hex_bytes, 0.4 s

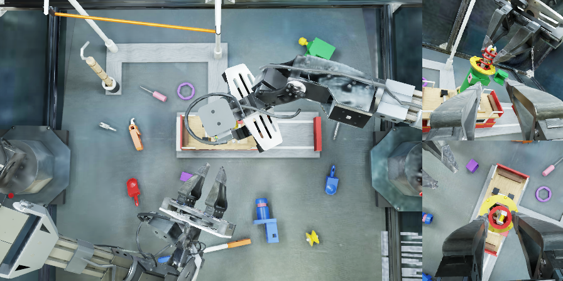R 20 652 87, -44 87 -20, -42 -1 91, 26. L -7 658 -3, 32 1 95, 82 -51 -27, 26. Camera 857, -2 100 8, 100 2 0

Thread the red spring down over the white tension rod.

7FB7FB816800800800FFF80080080080080080089E
